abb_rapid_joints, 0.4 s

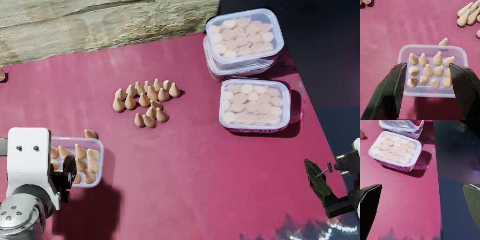R joints -27 -7 -21 -33 -49 69 79, 306 -205 144, 77 23 -60, 29 -96 1, 82. L joints -19 44 -3 -23 -72 56 41, 311 189 86, 73 0 -69, -1 -100 -1, 46. Camera 115 3 746, 37 1 -93, 2 -100 0
T_ROB_R: MoveAbsJ [-26.9,-6.9,-21.1,-33.4,-48.6,68.7,78.5], vmax, fine, tool0;
T_ROB_R: g_MoveTo 81.8;
T_ROB_L: MoveAbsJ [-19.4,43.6,-2.6,-23.2,-72.2,55.8,41.4], vmax, fine, tool0;
T_ROB_L: g_MoveTo 45.7;

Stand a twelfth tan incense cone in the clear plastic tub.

T_ROB_L: MoveAbsJ [-36.9,42.8,-2.4,-8.9,-101.5,72.2,66.5], vmax, fine, tool0;
T_ROB_L: g_MoveTo 81.4;
